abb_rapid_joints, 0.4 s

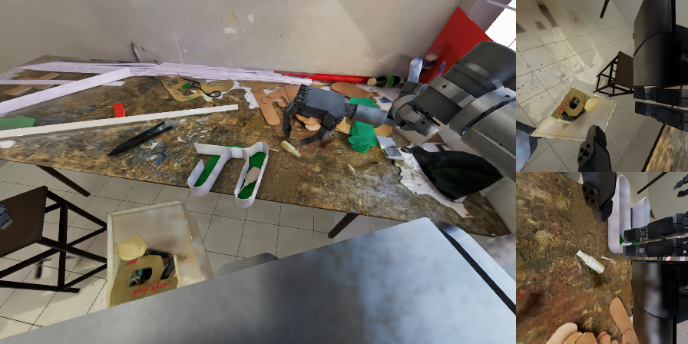R joints 2 89 27 51 -20 -108 72, 472 -279 146, -1 25 -97, -96 -26 -6, 50, tips -108 -44 147, -127 -96 150, -105 -116 149, -51 -80 42, -35 -101 41. L joints -130 2 -41 129 2 -72 96, 404 671 101, -5 10 -99, 29 95 8, 83, tips -107 40 151, -144 128 148, -122 149 150, -47 84 40, -29 104 41. Torso joints 96. Base. Head -14 52. Camera 34 -16 568, 59 -15 -79, -25 -97 0
T_ROB_R: MoveAbsJ [2.3,89.3,27.0,51.3,-19.7,-108.1,71.8], vmax, fine, tool0;
T_ROB_R: g_MoveTo 50.2;
T_ROB_R: Set_thumb [-108.2,-44.4,147.2];
T_ROB_R: Set_index [-126.6,-96.1,150.1];
T_ROB_R: Set_middle [-105.0,-115.8,149.4];
T_ROB_R: Set_ring [-51.4,-80.0,41.9];
T_ROB_R: Set_little [-34.7,-101.2,41.0];
T_ROB_L: MoveAbsJ [-129.7,1.9,-41.3,128.6,2.3,-71.7,96.0], vmax, fine, tool0;
T_ROB_L: g_MoveTo 83.4;
T_ROB_L: Set_thumb [-107.2,39.9,151.4];
T_ROB_L: Set_index [-144.4,128.0,147.5];
T_ROB_L: Set_middle [-122.1,148.9,149.7];
T_ROB_L: Set_ring [-47.1,84.0,39.6];
T_ROB_L: Set_little [-28.6,103.6,40.7];
Set_torso [96.0];
Set_base [0.0,0.0,0.0];
Set_head [-14.4,51.6];

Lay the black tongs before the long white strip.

T_ROB_R: g_MoveTo 47.9;
T_ROB_R: Set_ring [-51.6,-80.1,41.4];
T_ROB_R: Set_little [-34.9,-101.3,40.6];
T_ROB_L: g_MoveTo 81.4;
T_ROB_L: Set_thumb [-106.8,39.0,151.8];
T_ROB_L: Set_index [-144.6,128.2,147.5];
T_ROB_L: Set_middle [-122.3,149.2,149.7];
T_ROB_L: Set_ring [-47.2,84.0,39.4];
T_ROB_L: Set_little [-28.6,103.6,40.6];
Set_base [8.6,-3.7,-1.3];
Set_head [-14.3,51.5];
